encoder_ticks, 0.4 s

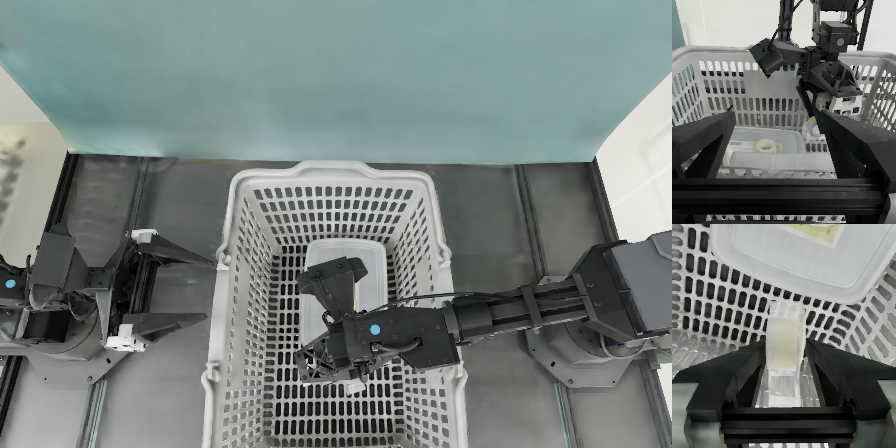R joints 9 18 -10 0 81 81, -72 -23 160, 0 2 -100, 31 -95 -1, 24. L joints 0 -54 68 -2 -14 0, 0 180 296, 1 -100 -1, -100 -1 3, 64. Camera -142 8 840, 40 -2 -92, 0 -100 2
2146,2254,1931,2043,2969,2972,24,2051,1428,2825,2021,1894,2052,64

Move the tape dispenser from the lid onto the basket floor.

2210,2256,1958,2037,2934,3216,17,2051,1428,2825,2021,1894,2052,64
